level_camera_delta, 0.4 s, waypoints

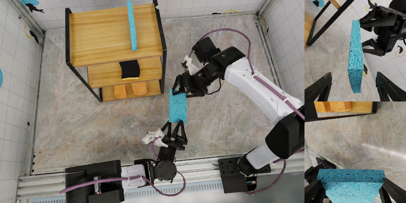R 95 703 264, -58 79 -19, 79 60 8, 67. L 75 720 154, 29 5 96, 61 -78 -15, 60. Camera 873, -1 95 32, 100 1 0

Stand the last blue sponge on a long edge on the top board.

R500500500501499499489 L512504532497506502499
